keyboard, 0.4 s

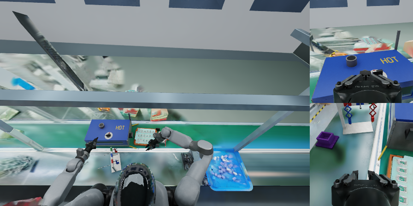R -46 1242 487, -62 76 -19, -21 8 97, 25. L -488 1109 532, 16 37 92, 99 1 -17, 0. Camera 1348, 2 75 66, 100 -3 0

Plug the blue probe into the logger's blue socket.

R> a91 r6 s57 q3 j2
